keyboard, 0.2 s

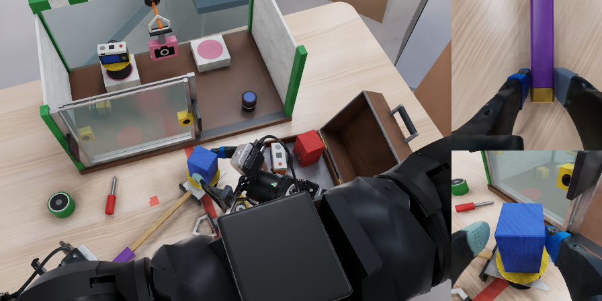R -38 692 347, -88 17 45, 45 1 89, 54. L -226 762 150, 39 80 45, 74 2 -67, 20. Camera 787, 0 88 48, 100 0 0

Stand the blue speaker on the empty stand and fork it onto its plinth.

R> d14 r17 s9 L> x13
